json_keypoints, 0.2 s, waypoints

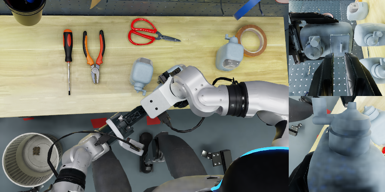R 231 7 153, -1 0 -100, 81 59 -1, 60. L 193 62 143, 59 -81 0, 0 0 -100, 15. Camera 148 202 876, 10 -18 -98, 0 -98 18
{"right": {"points": [232.0, 7.7, 273.4, 198.7, -16.3, 153.7, 263.3, 30.9, 153.0]}, "left": {"points": [122.1, 159.2, 143.1, 192.7, 62.1, 126.1, 192.6, 62.2, 160.8]}}

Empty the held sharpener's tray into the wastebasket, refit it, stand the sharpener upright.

{"right": {"points": [231.9, 7.7, 273.5, 214.9, -4.4, 153.7, 246.9, 19.0, 153.3]}, "left": {"points": [128.7, 152.4, 141.4, 198.6, 55.1, 122.0, 198.8, 54.8, 157.9]}}
